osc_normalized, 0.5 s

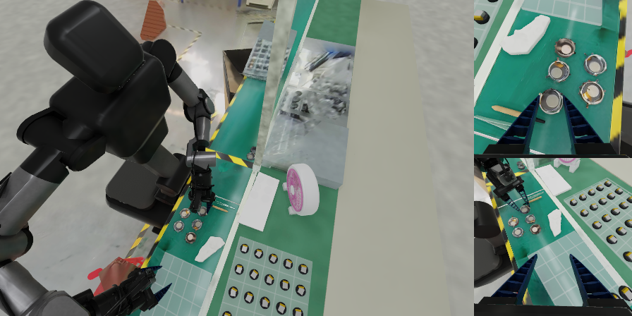R 284 -436 145, 32 56 -77, 87 -50 0, 65. L 279 -150 21, 15 -55 -82, -97 -26 -1, 44. Camera 526 -336 962, -18 47 -86, 94 35 0

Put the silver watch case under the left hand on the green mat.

[0.000, 0.000, 0.000, 0.000, 0.000, 0.000, -0.31, 0.001, -0.010, -0.019, -0.006, -0.004, -0.002, 1.00]
